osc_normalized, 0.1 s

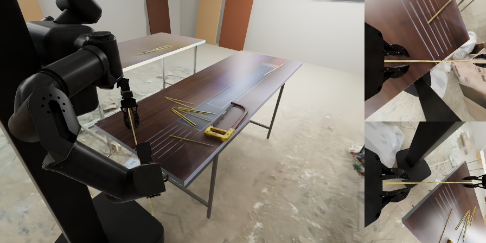R -13 -366 34, 33 52 -79, 84 -54 0, 27. L 211 -12 34, -24 -37 -90, -84 54 0, 27. Camera -363 -824 714, 65 52 -56, 63 -78 0

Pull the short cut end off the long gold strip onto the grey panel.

[-0.002, 0.004, -0.018, 0.000, 0.000, 0.000, 0.51, 0.001, -0.009, -0.022, 0.000, 0.000, 0.000, 0.51]
